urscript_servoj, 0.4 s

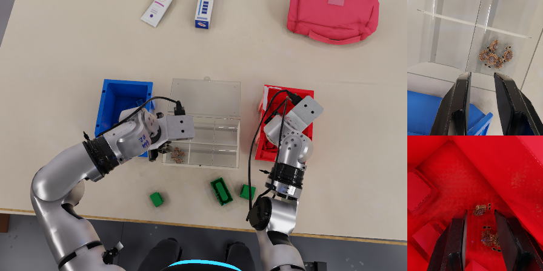R joints -65 -3 -32 32 41 60 -70, 387 -174 22, 38 -32 -87, -65 -76 0, 25. L joints -85 55 -71 0 -34 59 -51, 303 113 56, 8 -26 -96, -96 -27 -1, 21. Camera 112 6 767, 30 4 -95, 13 -99 0
servoj([-1.1411, -0.0440, -0.5660, 0.5523, 0.7215, 1.0393, -1.2173]) # right
rq_move(177) # right
servoj([-1.4844, 0.9607, -1.2370, -0.0039, -0.5916, 1.0336, -0.8844]) # left
rq_move(188) # left

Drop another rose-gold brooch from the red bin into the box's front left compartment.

servoj([-1.1309, -0.0599, -0.5480, 0.5938, 0.7038, 1.0030, -1.1728]) # right
rq_move(175) # right
servoj([-1.5591, 1.1130, -1.2289, 0.0313, -0.5949, 0.9922, -1.0289]) # left
rq_move(190) # left
